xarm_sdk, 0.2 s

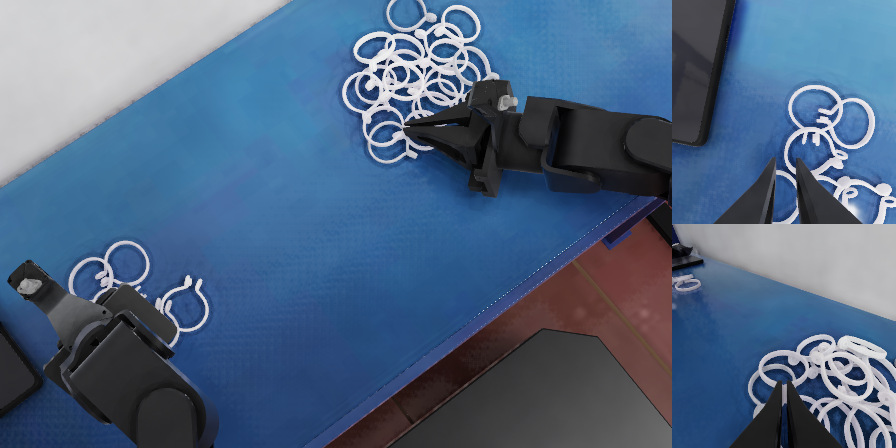R 545 -119 32, 74 60 -31, 63 -78 0, 3. L 562 249 35, 47 9 -88, 21 -98 2, 15. Base. Camera 328 143 885, 21 -15 -97, -59 -80 0
right.set_servo_cartesian([545.0, -118.7, 32.1, -179.3, -71.8, 38.3])
right.set_gripper_position(26)
left.set_servo_cartesian([561.5, 249.0, 35.0, 178.9, -28.4, 12.9])
left.set_gripper_position(130)
base.move(0.0, 0.0, 0.0)

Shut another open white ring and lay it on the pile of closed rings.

right.set_servo_cartesian([545.5, -119.0, 32.1, -179.4, -71.8, 38.3])
right.set_gripper_position(157)
left.set_servo_cartesian([562.1, 249.8, 34.1, 179.1, -28.5, 12.9])
left.set_gripper_position(123)
